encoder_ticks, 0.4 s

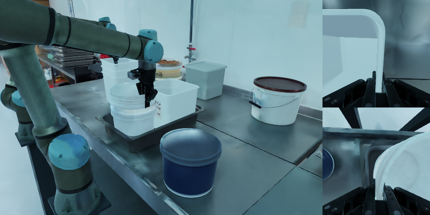R joints 90 -99 116 -107 -85 1, 407 -146 221, 1 10 -100, 0 100 10, 15. L joints 102 -68 76 -105 -100 16, 639 540 256, 13 -13 -98, 6 99 -13, 13. Camera -170 -956 611, 59 71 -38, 77 -64 0
3076,917,3362,831,1080,2060,15,3213,1277,2917,854,914,2229,13

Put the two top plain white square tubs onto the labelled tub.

3076,913,3348,853,1079,2060,48,3212,1272,2834,948,913,2229,0
